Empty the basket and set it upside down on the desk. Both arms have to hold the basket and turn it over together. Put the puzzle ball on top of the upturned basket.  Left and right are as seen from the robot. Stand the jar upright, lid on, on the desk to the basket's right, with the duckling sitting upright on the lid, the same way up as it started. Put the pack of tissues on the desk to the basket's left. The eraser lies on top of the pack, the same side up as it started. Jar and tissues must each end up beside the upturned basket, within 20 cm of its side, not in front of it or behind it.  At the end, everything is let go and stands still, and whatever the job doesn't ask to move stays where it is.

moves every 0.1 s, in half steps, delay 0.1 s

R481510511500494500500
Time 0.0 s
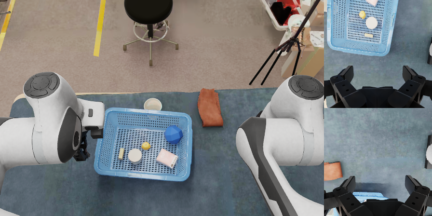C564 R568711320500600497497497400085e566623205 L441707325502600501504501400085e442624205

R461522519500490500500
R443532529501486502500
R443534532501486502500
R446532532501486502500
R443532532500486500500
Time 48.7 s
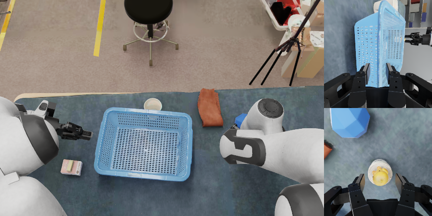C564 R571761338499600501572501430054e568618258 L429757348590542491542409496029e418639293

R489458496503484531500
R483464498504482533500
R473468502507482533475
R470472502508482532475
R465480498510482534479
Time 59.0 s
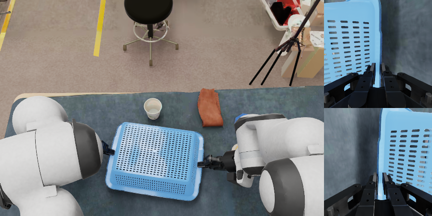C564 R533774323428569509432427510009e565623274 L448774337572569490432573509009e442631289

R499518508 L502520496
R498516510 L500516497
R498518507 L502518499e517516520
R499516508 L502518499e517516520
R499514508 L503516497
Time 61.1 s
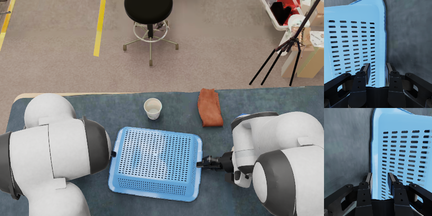C564 R534778324430571510430429509028e564624276 L446778337570571490430571509028e445633291

R509444498 L486444499
R509416505497502490500 L489422499508506504500
R519408510494502477500 L487420497518514506500
R529424522494502471540 L484426500523520509500
R536450530494504474540 L483432498526522509500
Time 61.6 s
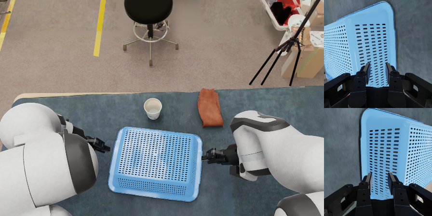C564 R537761327437577509423437510030e567617257 L444762337568573491430568520028e441625278

R551482536493504480540 L477440501526524509540
R553486544495502481540 L476440502526524509540
R551490549494502484537 L468442508526524509540
R550498547494502484529 L468442511526524509540
R553504547494502484521 L461446512523526509537
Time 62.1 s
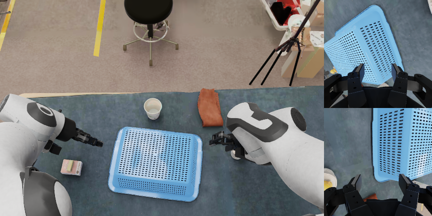C564 R550754338453588507413453513073e568616252 L437744339560580496434553553056e434618257

R555502548496502483512 L456448516523526509528
R553500547496502483500 L454448517523526509520
R553502547496504483500 L455448514523528509512
R554504549496504483500 L459450513520526509500
R554502549496502483500 L459454513518524509500
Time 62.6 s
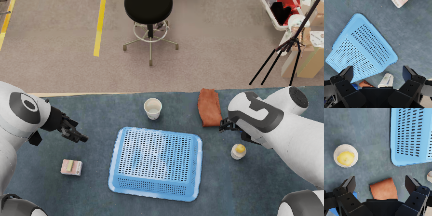C564 R561754349466594505407466515085e568618259 L428732343553585499445535575085e430617248

R554502546496502485500 L475476508509514505500
R554502546496502485500 L490494501
R554510546496504483500 L499504498
R551516546495504481500 L497502503
R532514528497502487500 L495500504
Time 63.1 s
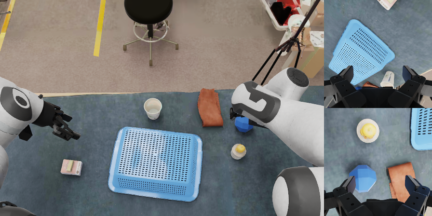C564 R574755362482598503403482516085e569621269 L425728344550586499450530582085e429617245

R528520521498502488500 L496502501
R525524518497504487500 L496502501
R528530521497504484500
R520522517497502490500
R514516507499502493500
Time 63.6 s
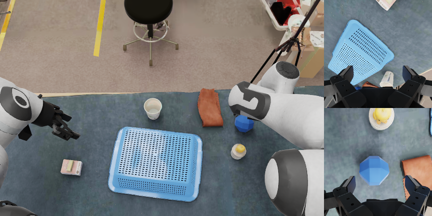C564 R579760367491600501402491517085e568624276 L424728345550587500450529582085e430617246

R513516503499502493500
R510522502498502491500
R507522502499502493500
R511516504501502494500
R513516503499504493500
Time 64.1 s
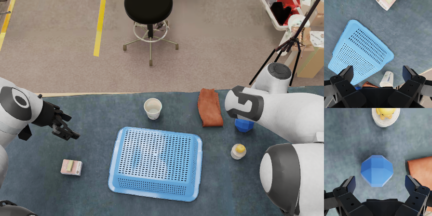C564 R580764368497600500401497516085e567626279 L424728345550587500450529582085e430617246

R511518501498504494500
R505512503
R508504504
R508502501
R507502499
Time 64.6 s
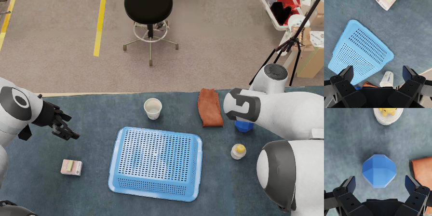C564 R580766368500600500401500517085e567627281 L424728345550587500450529582085e430617246

R507502499
R507502499
R504502499
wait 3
R499522498500506500500
R496540495500512500500
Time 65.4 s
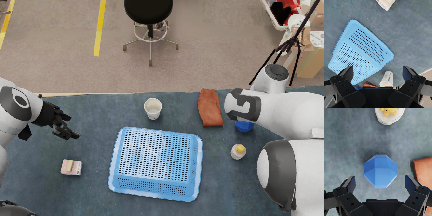C564 R581766368500600500402500519085e567627282 L424728345550587500450529582085e430617246

R495546497502512499500
R494534499
R497520500
R502518499
R500518500
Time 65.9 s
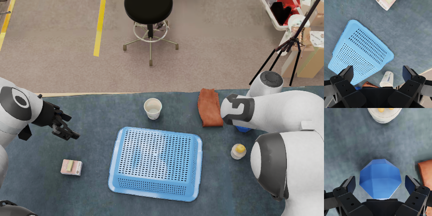C564 R581776367500600500403500525085e566631287 L424728345550587500450529582085e430617246

R498514501
R498512501
R501512502
R501514502
R498510501
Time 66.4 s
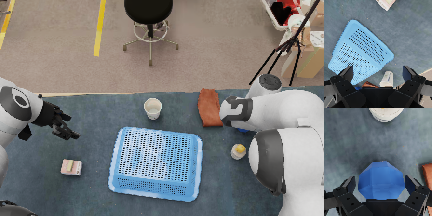C564 R581779367500600500403500525085e566632289 L424728345550587500450529582085e430617246

R498506501500500500460
R498500501500500500460
R500500500500500500460
R500500500498500501460
R500500500500500500460
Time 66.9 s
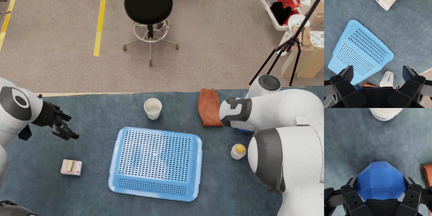C564 R581780367500600500403500525069e566633290 L424728345550587500450529582085e430617246

R500500500500498500460
R500502500500498500460
R499474498
R499446498
R484420493500488500490
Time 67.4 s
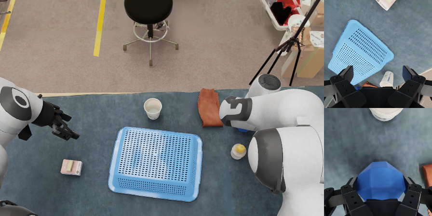C564 R580778367500600500403500524069e566632289 L424728345550587500450529582085e430617246

R469416482500478500490
R453442474500480500490
R450458474500486500490
R447470474499488498490
R444470474499490498490
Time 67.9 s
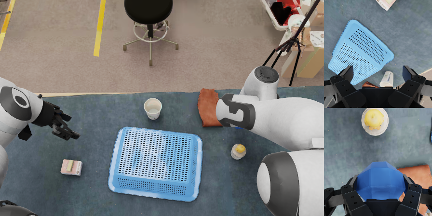C564 R569762363500600500400500509069e565623274 L424728345550587500450529582085e430617246

R441470473500490500490
R444472474500488500490
R446474472500486500490
R443474472502488499490
R441474473502488499490
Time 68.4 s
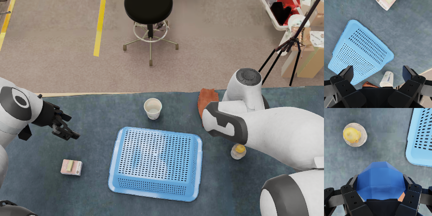C564 R555756357500600499400500499069e563620266 L424728345550587500450529582085e430617246

R442476471500488500490
R443478472500488500490
R443480475500488500490
R440480472500486500490
R441482473500486500490
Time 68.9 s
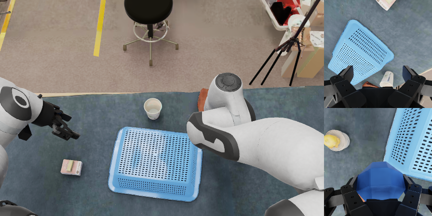C564 R539751350500600500401500487069e562618259 L424728345550587500450529582085e430617246

R443484472500488500490
R440486472500488500490
R439488473500488500490
R439488473500488500490
R440490472500488500490
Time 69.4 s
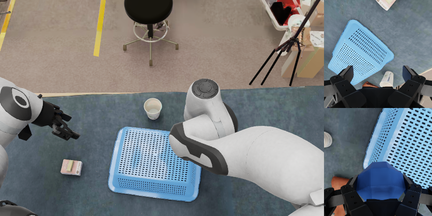C564 R523748344500600500403500475069e560617255 L424728345550587500450529582085e430617246

R439490473500488500490
R439490473500488500490
R439490473500488500490
R439492473500488500490
R439494473500490500490
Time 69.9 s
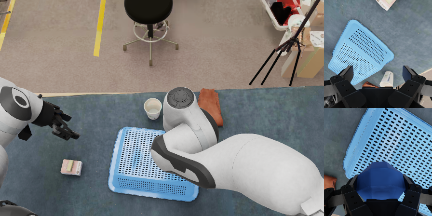C564 R507746337500600500407500463069e558617254 L424728345550587500450529582085e430617246

R441500476500490500490
R446504480500490500490
R463506487500492500490
R476512494500492500490
R483518496500490500490
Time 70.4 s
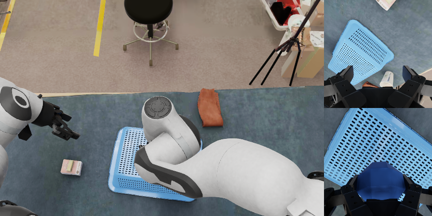C564 R494747331500600500411500455069e555618255 L424728345550587500450529582085e430617246

R481520495500488500490
R483514496500490500490
R492506499
R498506501
R500510503
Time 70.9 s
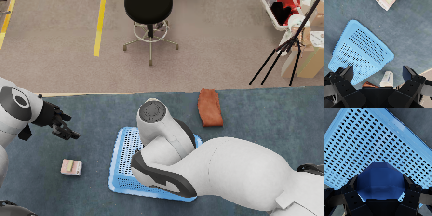C564 R491751330500600499414499449069e552619258 L424728345550587500450529582085e430617246

R500514503
R501514502
R501512502
R501506502502500499516
R501500502502500499516
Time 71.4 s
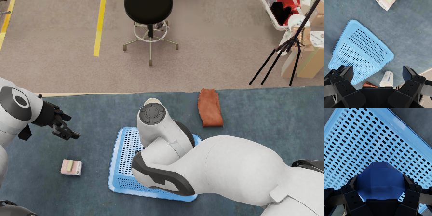C564 R491754330500600499414499449069e551620260 L424728345550587500450529582085e430617246

R501502502502500499516
R501500502500500500510
hold
hold
hold
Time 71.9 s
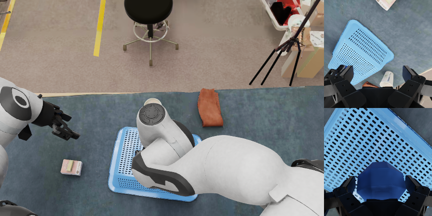C564 R491754330500600500414500449085e551619259 L424728345550587500450529582085e430617246

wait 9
R500480500
R500458500
R504428499
R509418498
R517416499
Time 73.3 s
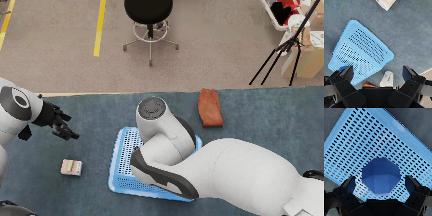C564 R491744330500600500414500449085e555618254 L424728345550587500450529582085e430617246

R524420501
R523436502
R518450500
R507480499
R503496500
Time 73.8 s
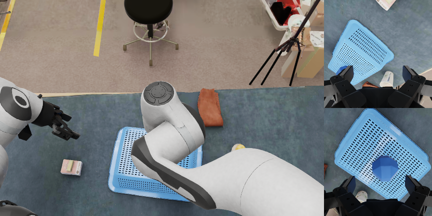C564 R495727330500600500414500449085e561616243 L424728345550587500450529582085e430617246

R501504502
R500504503
hold
hold
hold
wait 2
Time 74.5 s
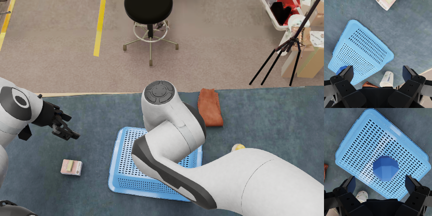C564 R496727330500600499414500449085e562616243 L424728345550587500450529582085e430617246

hold
hold
hold
hold
hold
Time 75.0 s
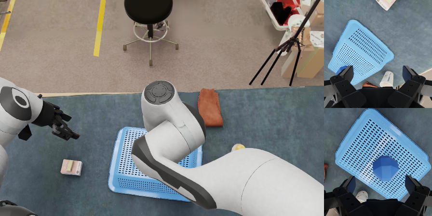C564 R496727330500600499414500449085e562616243 L424728345550587500450529582085e430617246

hold
hold
hold
hold
hold
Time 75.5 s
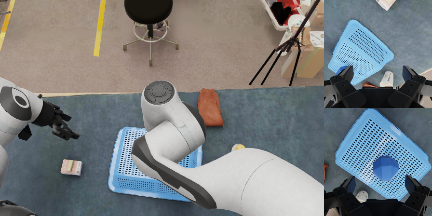C564 R496727330500600499414500449085e562616243 L424728345550587500450529582085e430617246

done
